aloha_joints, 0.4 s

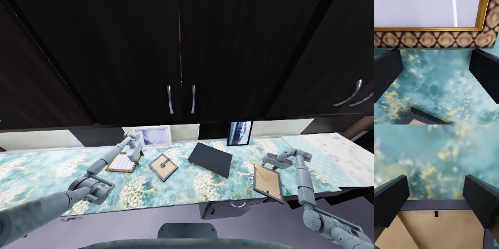R joints 136 -66 -68 -52 6 78 -2, 577 -682 20, 21 -13 -97, -49 -87 1, 73. L joints -137 -84 113 -51 -18 83 -99, 646 427 19, 0 0 -100, 100 -9 0, 88. Base. Camera 119 0 858, 77 0 -64, 0 -100 0
[-2.387, -1.466, 1.972, -0.895, -0.310, 1.448, -1.727, 1.00, 2.369, -1.145, -1.185, -0.906, 0.102, 1.370, -0.041, 0.82, 0.000, 0.000, 0.000]

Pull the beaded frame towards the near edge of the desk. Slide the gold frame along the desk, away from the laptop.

[-2.360, -1.436, 1.958, -0.943, -0.318, 1.464, -1.711, 1.00, 2.312, -1.158, -1.179, -0.992, 0.116, 1.402, -0.028, 0.83, 0.000, 0.000, 0.000]
